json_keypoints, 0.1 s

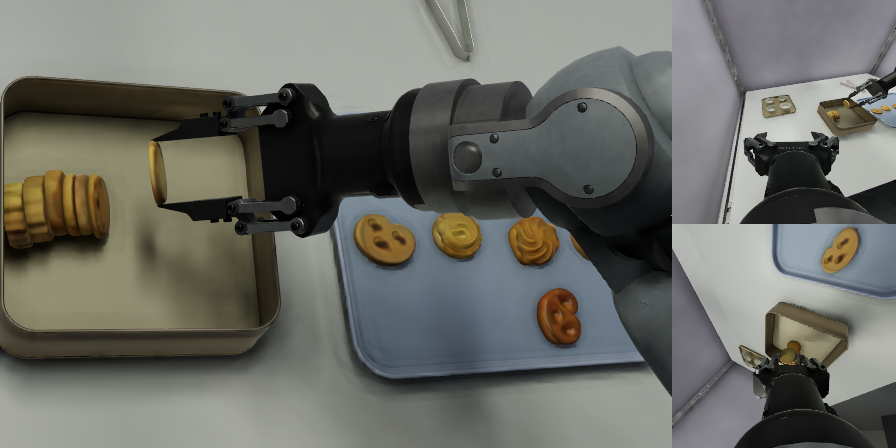R 443 41 85, 26 63 -74, -90 -11 -41, 40. L 299 362 173, 79 -17 -59, -23 -97 -3, 102. Camera 152 197 702, 35 -37 -86, -14 -93 34
{"right": {"points": [411.9, -33.9, 173.1, 469.7, 44.8, 97.1, 415.5, 37.9, 72.5]}, "left": {"points": [203.9, 382.0, 243.0, 285.2, 302.9, 170.7, 312.8, 421.5, 174.4]}}

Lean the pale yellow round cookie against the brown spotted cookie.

{"right": {"points": [411.2, -33.0, 171.8, 467.3, 45.7, 95.1, 415.9, 39.1, 71.9]}}
